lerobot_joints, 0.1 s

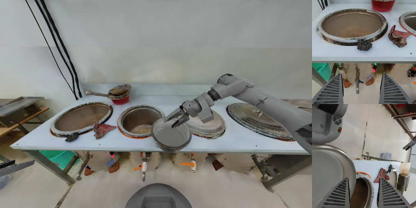R joints -5 -63 -38 -104 4 65 66, 408 -54 243, -3 74 -67, -15 66 73, 66. L joints 113 31 -76 -106 -33 37 -55, 245 682 128, 73 0 -69, 0 -100 0, 88. Base. Camera 48 24 605, 84 0 -55, 1 -100 0
{"right_j1.pos": -4.7, "right_j2.pos": -63.2, "right_j3.pos": -38.0, "right_j4.pos": -104.5, "right_j5.pos": 3.6, "right_j6.pos": 65.4, "right_j7.pos": 66.0, "right_grip.pos": 55, "left_j1.pos": 112.5, "left_j2.pos": 31.1, "left_j3.pos": -76.1, "left_j4.pos": -106.2, "left_j5.pos": -33.2, "left_j6.pos": 37.1, "left_j7.pos": -55.2, "left_grip.pos": 73, "forward.pos": 0.0, "left.pos": 0.0, "turn_left.pos": 0.0}

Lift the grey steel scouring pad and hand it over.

{"right_j1.pos": -4.7, "right_j2.pos": -63.2, "right_j3.pos": -38.0, "right_j4.pos": -104.4, "right_j5.pos": 3.5, "right_j6.pos": 65.3, "right_j7.pos": 66.0, "right_grip.pos": 55, "left_j1.pos": 112.5, "left_j2.pos": 31.1, "left_j3.pos": -76.1, "left_j4.pos": -106.2, "left_j5.pos": -33.2, "left_j6.pos": 37.0, "left_j7.pos": -55.2, "left_grip.pos": 75, "forward.pos": 8.5, "left.pos": -5.0, "turn_left.pos": 0.1}
